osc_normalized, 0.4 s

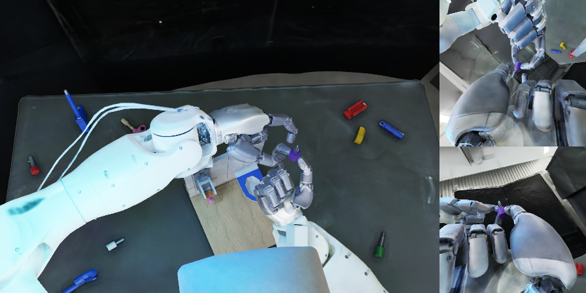R 406 -112 301, 41 -17 90, -60 -79 13, 17, tips -39 -83 196, -37 -106 195, -20 -77 98, -1 -80 91, 17 -86 81. L 417 -92 315, -38 -71 -59, 88 -47 -2, 31, tips -46 78 196, -45 117 196, -20 75 101, 1 78 94, 18 84 83. Camera 176 51 1037, 33 -2 -94, -6 -100 0

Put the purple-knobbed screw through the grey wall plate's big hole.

[-0.016, -0.037, -0.004, 0.025, 0.028, 0.014, 1.00, 0.000, 0.000, 0.000, 0.000, 0.000, 0.000, 0.000, 0.000, 0.000, 0.000, 0.000, 0.000, 0.000, 0.000, 0.000, 0.003, 0.005, 0.006, 0.000, 0.000, 0.000, 0.29, 0.000, 0.000, 0.000, 0.000, 0.000, 0.000, 0.000, 0.000, 0.000, 0.000, 0.000, 0.000, 0.000, 0.000, 0.000]
